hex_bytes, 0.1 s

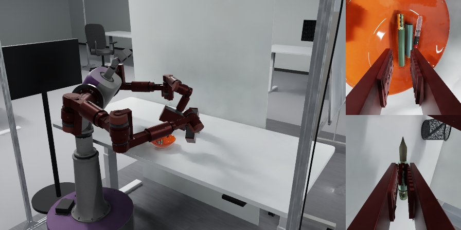R 117 678 1589, 16 63 76, 14 -77 62, 8. L -38 749 1722, -43 90 10, -90 -43 -1, 16. Camera 827, 0 34 94, 100 0 0

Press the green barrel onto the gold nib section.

7CF7D97F7800801817FFF809801814800800800D58
